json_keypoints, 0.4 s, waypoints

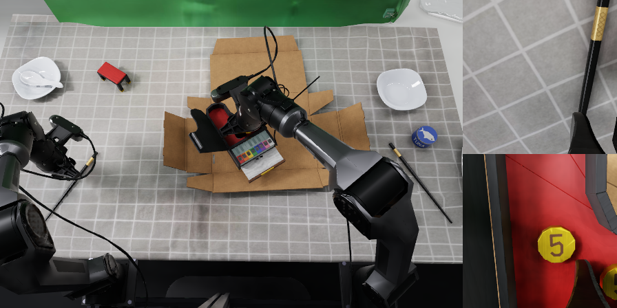R 351 -13 81, 16 10 -98, 51 -86 0, 33. L 235 419 61, -8 5 -100, -50 -87 0, 21. Camera 2 2 856, 34 2 -94, 2 -100 -2
{"right": {"points": [331.8, -24.7, 198.9, 337.8, 10.2, 81.2, 364.8, -35.5, 81.0]}, "left": {"points": [245.6, 412.8, 180.3, 225.2, 400.8, 60.9, 245.6, 436.5, 60.9]}}

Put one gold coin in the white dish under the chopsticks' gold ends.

{"right": {"points": [330.7, -26.0, 194.5, 335.5, 8.2, 76.5, 363.2, -38.3, 76.5]}, "left": {"points": [245.6, 412.8, 180.3, 225.2, 400.8, 60.9, 245.7, 436.6, 60.9]}}
